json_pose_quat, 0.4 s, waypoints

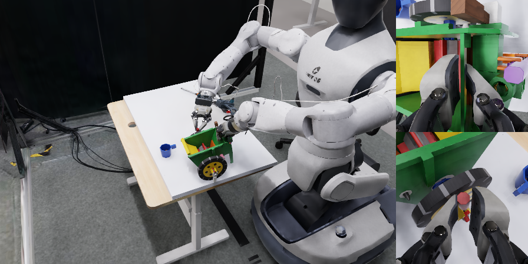R 437 -275 120, 56 66 -50, 78 -63 3, 11. L 390 -173 146, 25 -59 -77, -93 8 -36, 4. Camera 880 695 971, -32 -71 -63, -91 41 0
{"right": {"position": [0.437, -0.275, 0.120], "rotation": [0.201, -0.779, -0.380, -0.455], "gripper": 0.011}, "left": {"position": [0.390, -0.173, 0.146], "rotation": [0.097, 0.596, -0.727, 0.326], "gripper": 0.004}}

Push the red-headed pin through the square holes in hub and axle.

{"right": {"position": [0.434, -0.275, 0.109], "rotation": [0.204, -0.781, -0.379, -0.453], "gripper": 0.000}, "left": {"position": [0.391, -0.173, 0.147], "rotation": [0.096, 0.596, -0.727, 0.327], "gripper": 0.000}}
